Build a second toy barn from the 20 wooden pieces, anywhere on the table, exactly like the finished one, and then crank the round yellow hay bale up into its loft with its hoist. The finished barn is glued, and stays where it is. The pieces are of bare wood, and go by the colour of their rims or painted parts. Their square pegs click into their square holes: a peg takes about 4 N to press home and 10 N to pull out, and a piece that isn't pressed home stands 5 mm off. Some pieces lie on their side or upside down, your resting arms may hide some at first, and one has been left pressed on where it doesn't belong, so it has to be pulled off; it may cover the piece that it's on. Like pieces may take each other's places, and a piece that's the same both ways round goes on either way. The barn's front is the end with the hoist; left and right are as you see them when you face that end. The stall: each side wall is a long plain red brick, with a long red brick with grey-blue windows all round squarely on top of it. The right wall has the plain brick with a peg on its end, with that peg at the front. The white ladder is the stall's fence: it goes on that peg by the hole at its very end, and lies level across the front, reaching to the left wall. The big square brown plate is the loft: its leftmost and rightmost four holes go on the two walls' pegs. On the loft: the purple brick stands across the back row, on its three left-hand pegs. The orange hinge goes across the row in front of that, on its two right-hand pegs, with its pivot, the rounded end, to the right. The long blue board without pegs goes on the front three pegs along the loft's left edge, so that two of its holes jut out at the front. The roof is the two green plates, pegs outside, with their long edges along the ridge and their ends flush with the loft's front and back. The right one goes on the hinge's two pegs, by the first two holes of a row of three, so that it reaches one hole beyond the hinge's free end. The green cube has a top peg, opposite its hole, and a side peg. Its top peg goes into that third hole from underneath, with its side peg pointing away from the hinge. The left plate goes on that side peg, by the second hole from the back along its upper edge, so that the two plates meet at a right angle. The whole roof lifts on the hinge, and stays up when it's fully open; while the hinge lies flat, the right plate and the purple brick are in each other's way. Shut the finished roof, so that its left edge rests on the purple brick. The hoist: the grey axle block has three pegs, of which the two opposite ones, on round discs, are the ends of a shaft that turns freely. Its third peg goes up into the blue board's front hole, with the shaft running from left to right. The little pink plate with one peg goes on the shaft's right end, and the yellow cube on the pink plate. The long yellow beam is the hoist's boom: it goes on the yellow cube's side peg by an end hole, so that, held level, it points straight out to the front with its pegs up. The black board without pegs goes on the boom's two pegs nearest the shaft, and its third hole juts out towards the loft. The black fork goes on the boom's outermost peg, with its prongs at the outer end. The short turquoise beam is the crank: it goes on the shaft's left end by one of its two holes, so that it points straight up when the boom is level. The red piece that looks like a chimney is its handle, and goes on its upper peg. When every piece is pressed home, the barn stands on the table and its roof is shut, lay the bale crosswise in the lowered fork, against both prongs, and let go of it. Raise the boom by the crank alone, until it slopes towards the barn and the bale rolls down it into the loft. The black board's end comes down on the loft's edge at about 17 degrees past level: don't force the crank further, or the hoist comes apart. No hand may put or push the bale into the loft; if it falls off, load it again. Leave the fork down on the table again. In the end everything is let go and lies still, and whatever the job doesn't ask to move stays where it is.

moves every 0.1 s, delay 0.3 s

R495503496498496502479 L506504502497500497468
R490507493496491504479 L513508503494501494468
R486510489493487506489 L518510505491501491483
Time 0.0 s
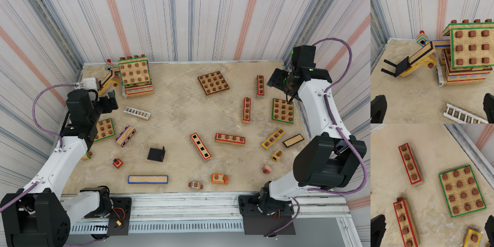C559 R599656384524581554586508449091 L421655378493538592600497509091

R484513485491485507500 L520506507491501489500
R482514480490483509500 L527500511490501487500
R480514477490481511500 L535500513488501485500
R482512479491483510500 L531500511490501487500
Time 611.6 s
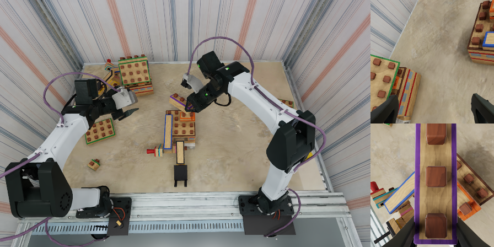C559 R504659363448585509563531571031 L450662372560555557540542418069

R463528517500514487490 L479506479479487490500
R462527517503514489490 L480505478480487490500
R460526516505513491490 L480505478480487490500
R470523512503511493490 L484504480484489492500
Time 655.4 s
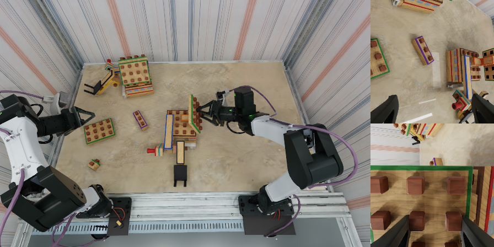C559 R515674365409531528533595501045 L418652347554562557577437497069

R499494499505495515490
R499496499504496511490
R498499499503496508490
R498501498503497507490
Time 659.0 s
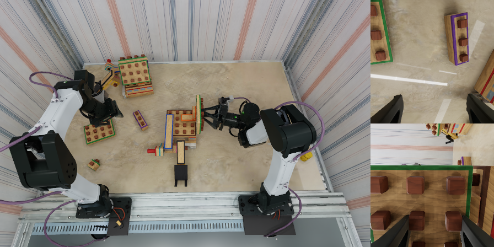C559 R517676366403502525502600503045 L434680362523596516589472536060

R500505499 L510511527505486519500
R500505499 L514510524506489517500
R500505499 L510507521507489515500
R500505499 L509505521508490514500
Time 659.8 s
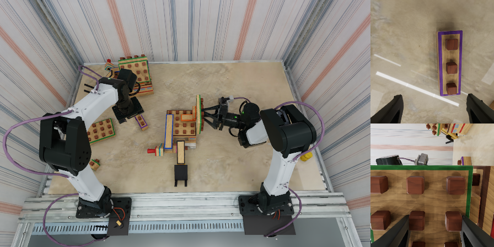C559 R517676366403502525502600503045 L446688369498599517588494547060

R500505499 L503500512506497507500
R500505499 L505501510505498507500
R500505499 L504501510505498507500
R500505499 L504502510504499507500
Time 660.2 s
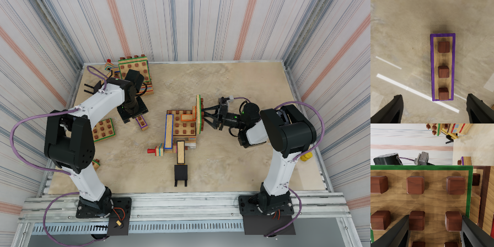C559 R517676366403502525502600503045 L449689371493598519587496550060

R500505499 L502501511504498506500
R500505499 L500499511505498506500
R500505499 L498498511505498505500
R500505499 L497498510505498505500
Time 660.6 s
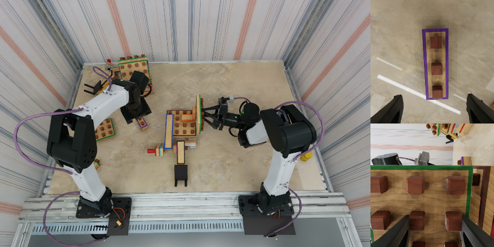C559 R517676366403502525502600503045 L451691371492598519587498549060

R500505499 L497498509504498505500
R500505499 L497498509504498505500
R500505499 L497498508503498505500
R500505499 L498499506503499503500
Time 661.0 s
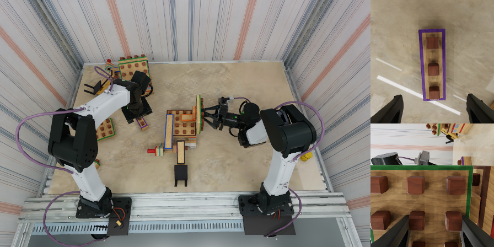C559 R517676366403502525502600503045 L451691371491598520587498549060

R500505500 L498499503
R500506499
R500505499
R500505499
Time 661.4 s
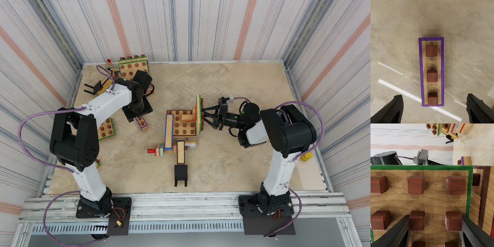C559 R517676366403502525502600503045 L451690373488596523587499550060

R500505500
R500505499
R500505499
R500505500
R500505500
R500505499
R500505499
R500505499 L499507501
R500505500 L498514504501500500500
R500505500 L497521504
R500505500 L497525503
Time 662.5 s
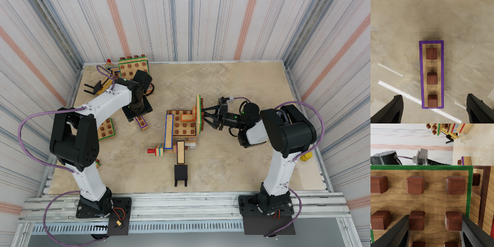C559 R517676366403502525502600503045 L451690374487596524586499550060

R500505500 L498520502
R500505500 L497519503
R500505499 L496518503
R500505500 L496519502498500501500
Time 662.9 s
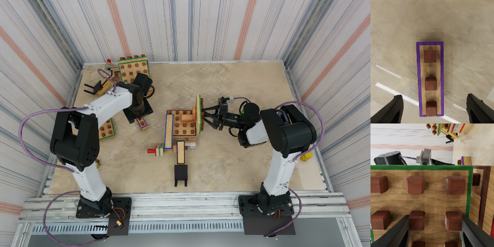C559 R517676366403502525502600503045 L451695374488596525586498550060

R500505500 L495517501
R500505500 L495516501
R500505499 L494515500
R500505500 L494515500
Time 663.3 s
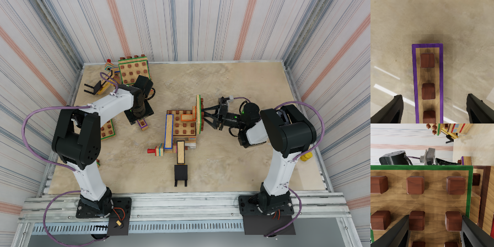C559 R517676366403502525502600503045 L451698375488596526586498550060

R500505500 L493516499496500501500
R500505499 L492516499496500501500
R500505500 L492514498496500501500
R500505500 L493511499
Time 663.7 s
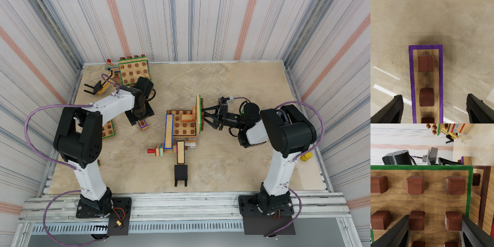C559 R517676366403502525502600503045 L451700375488596526586498550060

R500505500 L494509498
R500505500 L494509498
R500505500 L494509498
R500505500 L494509498
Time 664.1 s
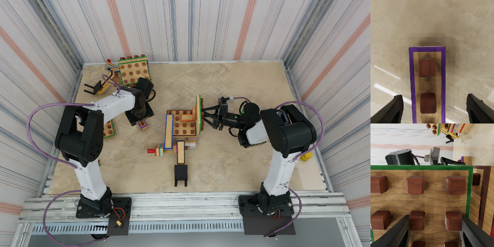C559 R517676366403502525502600503045 L450701376487596525586498551060

R500505500 L495508498
R500505500 L498506498498501500460
R500505500 L500502498499501500460
R500505500 L501501499500500500460
R500505500 L501500499500500500470
R500505500 L501500499500500500470
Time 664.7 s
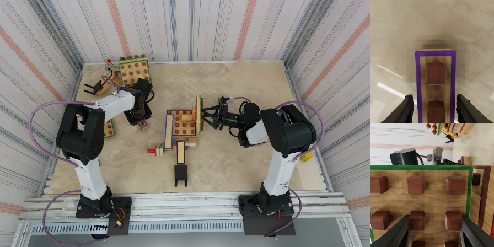C559 R517676366403502525502600503045 L449703375486596523586500550036

R500505500 L501500499500500500470
R500505500
R500505500
R500505500
R500505500
R500505500
R500505500
R500505500
R500505500
R500505500 L500492497499500500490
R500505500 L498485495498501501490
R500505500 L501481496497504501490
R500505500 L505476498497507500490
R500505500 L510472500496513500490
R500505500 L515468505496518499490
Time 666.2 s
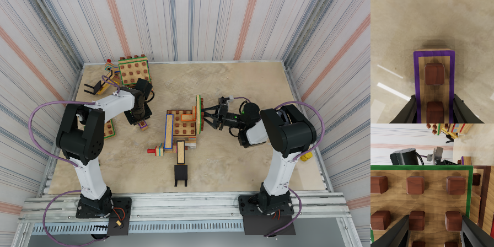C559 R517676366403502525502600503045 L449703375486597522587501550031

R500505500 L520466508496523499490
R500505500 L523466507495527499490
R500505500 L524469504494529499490
R500505500 L523473502493530500490
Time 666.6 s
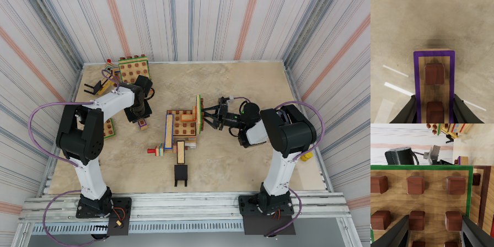C559 R517676366403502525502600503045 L451697376488597521592503539031

R500505500 L522474500493530500490
R500505500 L522473499493530500490
R500505500 L523472498494530499490
R500505500 L523472497494530499490
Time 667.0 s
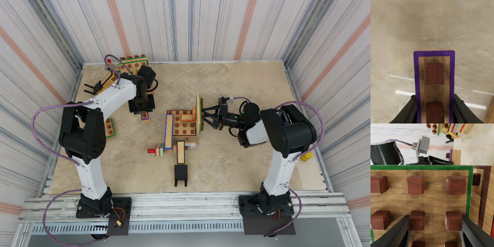C559 R517676366403502525502600503045 L457690379493598521599504517031

R500505500 L522472495494531499490
R500505500 L522473494494531498490
R500505500 L521474493495531498490
R500505500 L521475492496530498490
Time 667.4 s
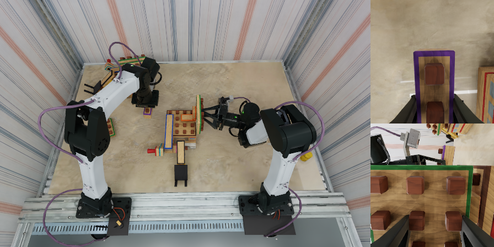C559 R517676366403502525502600503045 L464683381499598518599504486031

R500505500 L521478491496530498490
R500505500 L522481491497531497490
R500505500 L522484492497531497490
R500505500 L522487492498531497490
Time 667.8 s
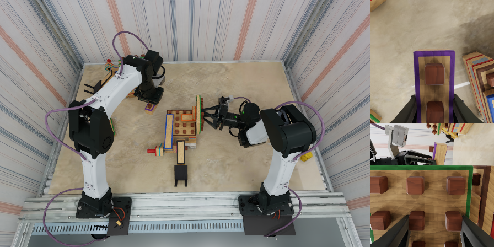C559 R517676366403502525502600503045 L469677381504599516593503463031

R500505500 L523489493499531496490
R500505500 L524491492499531496490
R500505500 L524492493499531495490
R500505500 L524492494500530495490
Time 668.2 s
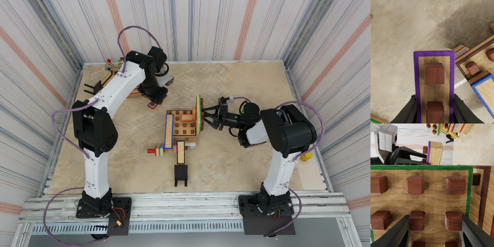C559 R517676366403502525502600503045 L475674380509599513577501436031

R500505500 L524492493500530495490
R500505500 L524492492500530494490
R500505500 L525492492500531494490
R500505500 L524493491500531494490
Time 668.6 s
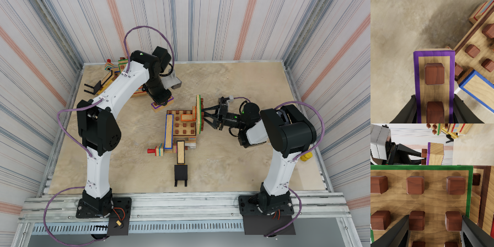C559 R517676366403502525502600503045 L480675379514599509557500418031

R500505500 L524493490501531494490
R500505500 L524493489501531493490
R500505500 L524492490501530493490
R500505500 L524492493501527493490
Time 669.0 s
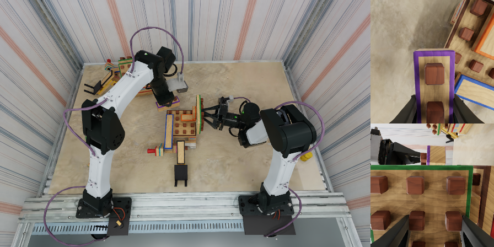C559 R517676366403502525502600503045 L485675378518598506532500405031

R500505500 L520492494501521493490
R500505500 L516494494500515494490
R500505500 L513496495500511494490
R500505500 L512497496500508495490
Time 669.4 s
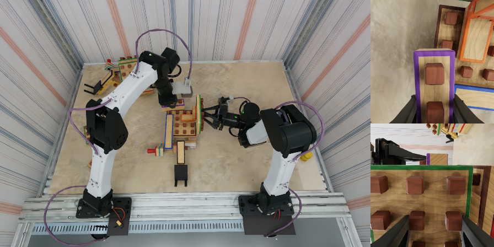C559 R517676366403502525502600503045 L490676377523597503508502400031

R500505500 L511500496499505495490
R500505500 L509503494498504496490
R500505500 L508504494498503496490
R500505500 L508500496499502496490
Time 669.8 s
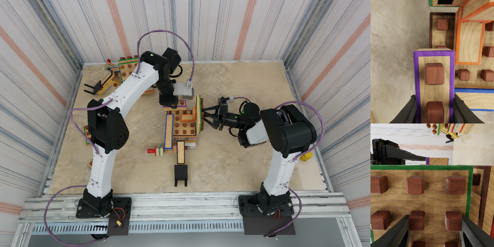C559 R517676366403502525502600503045 L491676376524597502501502400031

R500505500 L509495498500502495490
R500505500 L510491498501502495490
R500505500 L509491498500502495490
R500505500 L509491497500502495490
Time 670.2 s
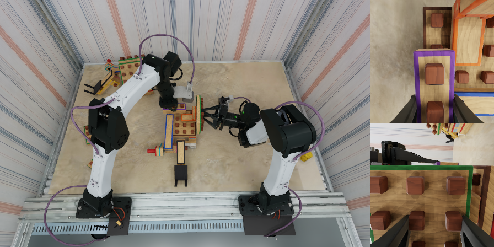C559 R517676366403502525502600503045 L491679375523597500501500400031

R500505500 L508491497500502495490
R500505500 L507491498500502496490
R500505500 L506492499501502497490
R500505500 L504492500501501498490
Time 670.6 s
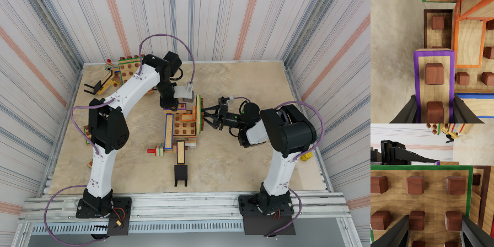C559 R517676366403502525502600503045 L492679375524597500501500400031

R500505500 L503492501
R500505500 L502493502
R500505500 L501495502
R500505500 L499497501
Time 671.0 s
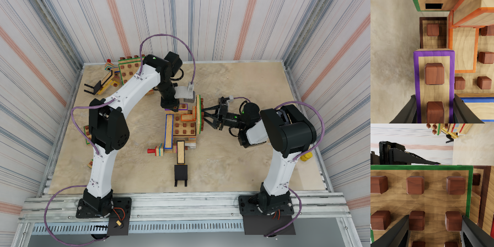C559 R517676366403502525502600503045 L493678374526597499499499400031

R500505500 L499498500
R500505500
R500505500
R500505500
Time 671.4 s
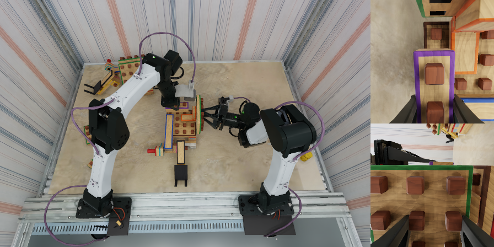C559 R517676366403502525502600503045 L494677375527596500499501400031

R500505500
R500505500 L499501500501501500490
R500505500 L500503501
R500505500 L499506500
R500505500 L499509499500500501490
R500505500 L498511498
R500505500 L499508499
R500505500 L499505500
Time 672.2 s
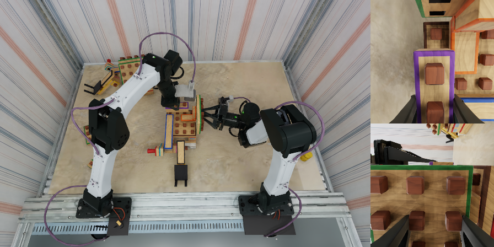C559 R517676366403502525502600503045 L494678375527596500498500400031

R500505500 L500503501
R500505500 L499502501
R500505500 L499502500
R500505500 L499502500
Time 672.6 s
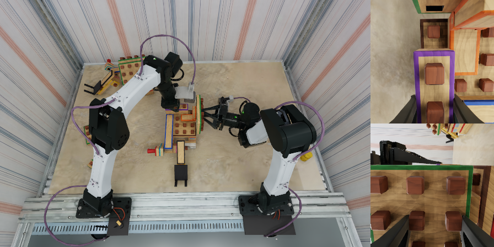C559 R517676366403502525502600503045 L493680375526596499498499400031

R500505500
R500505500
R500505500 L500498501
R500505500 L499498501
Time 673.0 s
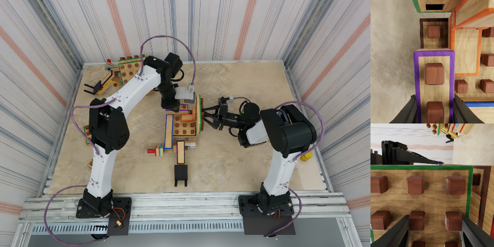C559 R517676366403502525502600503045 L493681374526597499498499400031

R500505500
R500505500
R500505500 L498501500
R500505500
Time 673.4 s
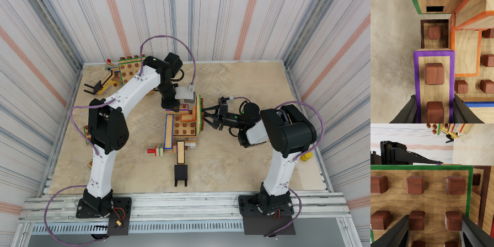C559 R517676366403502525502600503045 L494680375527596500498500400031

R500505500
R500505500 L499502500
R500505500 L499504499
R500505500 L499503499
R500505500
R500505500
R500505500
R500505500
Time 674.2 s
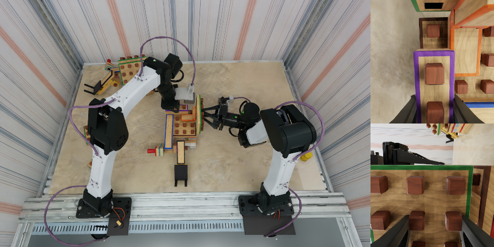C559 R517676366403502524503600503045 L493681374526596500498500400031

R500505500
R500505500
R500505500
R500505500 L500499499
R500505500 L500499499499500501490
R500505500
R500505500
R500505500
R500505500
R500505500
R500505500497501499490
R500505500497501499490 L498502499
R500505500497501499490 L498504498
R500505500497501499490 L498504499
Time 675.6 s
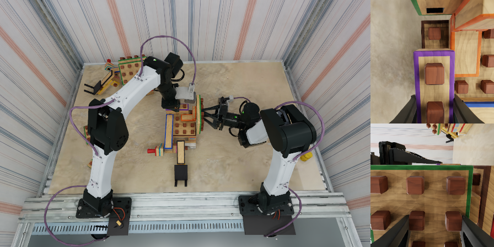C559 R517676366403502524503600503045 L494679375527596501498502400031

R500505500 L499504500
R500505500 L499504500
R500505500 L500504500
R500505500 L500504500
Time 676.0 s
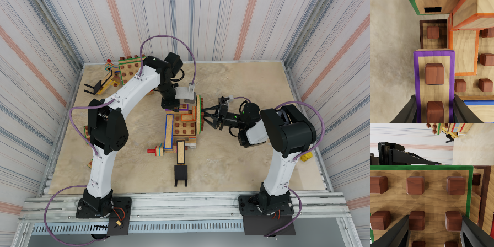C559 R517676366403502524503600503045 L493679374526597500498501400031

R500505500497501499490 L500504500
R500505500 L500504500
R500505500497501499490 L500503500
R500505500 L500503500
R500505500 L500503500
R500505500 L500503500
R500505500 L500502500
R500505500
R500505500
R500505500 L500502501
R500505500 L500503502501499500490
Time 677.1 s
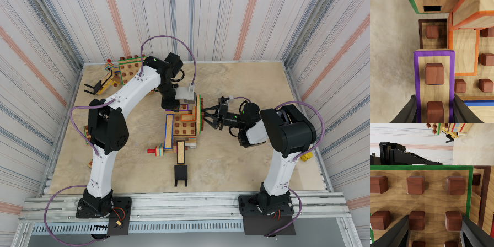C559 R517676366403502524502600503045 L493680374526597500498500400031

R500505500 L501503501
R500505500 L501503501
R500505500 L500503501
R500505500 L499503501
R500505500 L499503501
R500505500
R500505500
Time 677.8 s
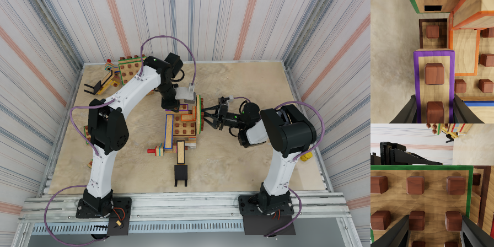C559 R517676366403502524502600503045 L493680374526597500499501400031

R500505500
R500505500 L500498500
R500505500 L500497500
R500505500497501499490 L500497500
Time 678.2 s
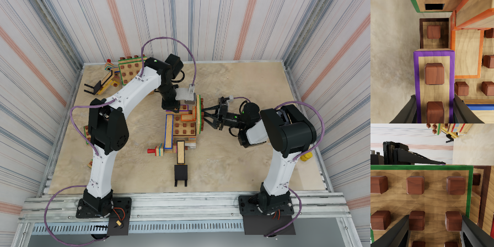C559 R517676366403502524502600503045 L494681374526597500499501400031

R500505500 L500497501
R500505500 L500497501
R500505500 L499497501
R500505500 L500497501
R500505500 L500497500
R500505500 L500497500
R500505500497501499490 L500498501
R500505500 L500498501
R500505500 L500498500
R500505500497501499490 L500498500
R500505500 L500498501
R500505500 L500498501
R500505500 L500498500
R500505500 L500498500
R500505500 L499508499498500501490
R500505500497501499490 L499519498497500503490
R500505500497501499490 L498531496495501505490
R500505500 L497542494493501506490
R500505500 L496553492491501507490
R500505500 L494562490489501509490
R500505500 L493570486487501510490
R500505500497501499490 L491577484485501512490
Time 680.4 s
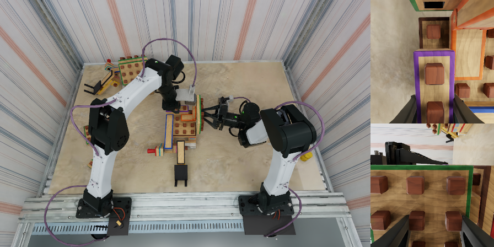C559 R517676366403502524503600503045 L494682374525597501498501400031

R500505500497501499490 L492574484485501511490
R500505500 L492572485486501511490
R500505500 L492571485486501511490
R500505500 L492571485486501511490
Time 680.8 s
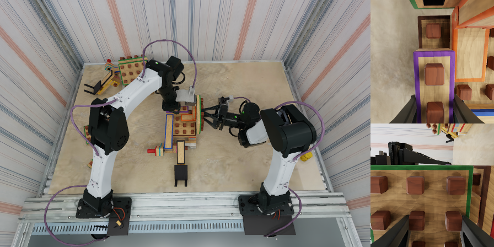C559 R517676366403502524503600503045 L494684374525597500498501400031

R500505500 L493571485486501511490
R500505500 L492571485486501511490
R500505500497501499490 L492571485486501511490
R500505500497501499490 L492571485486501511490
R500505500497501499490 L492571485486501511490
R500505500 L492571485486501511490
R500505500 L492571485486501511490
R500505500 L492571485486501511490
R500505500 L492571485486501511490
R500505500 L500500500500500500490
R500505500
R500505500497501499490 L499504499
R500505500497501499490 L500504500
R500505500497501499490 L500501500
R500505500 L499497500
R500505500 L499497500
R500506500497502499490 L500498500
R500506500497502499490
R500506500497502499490
R500506501497502499490 L500501501
R500506501497502499490 L501503501
